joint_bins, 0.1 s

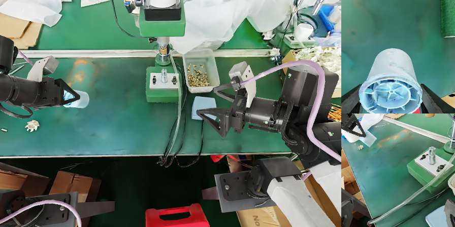R joints 0 31 24 -29 -51 -13, 191 -180 197, 52 77 -38, 74 -62 -26, 90. L joints -8 78 50 -41 24 -6, 281 200 126, 28 -45 -85, -18 -89 41, 52. Camera -9 -54 580, 42 -6 -90, -11 -99 2

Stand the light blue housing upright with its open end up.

135 142 120 158 124 131 255 124 118 109 157 145 100 138
